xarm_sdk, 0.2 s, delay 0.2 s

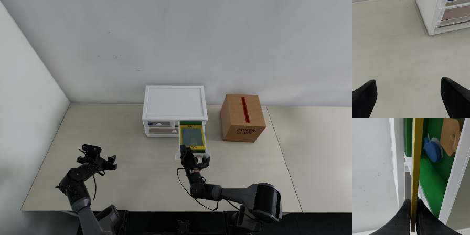R 291 -32 232, 94 28 -20, -21 -1 -98, 4. L 231 318 260, 69 -14 -72, -19 -98 0, 69. Camera -100 12 1055, 57 -1 -82, 1 -100 2
right.set_servo_cartesian([291.2, -32.3, 232.0, -101.7, 3.0, -74.2])
right.set_gripper_position(34)
left.set_servo_cartesian([230.8, 317.7, 259.7, 179.9, -44.3, -11.1])
left.set_gripper_position(593)

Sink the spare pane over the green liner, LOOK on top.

right.set_servo_cartesian([291.5, -32.2, 233.1, -101.4, 2.9, -74.2])
right.set_gripper_position(163)
left.set_servo_cartesian([230.6, 317.7, 259.6, 179.9, -44.3, -11.0])
left.set_gripper_position(602)
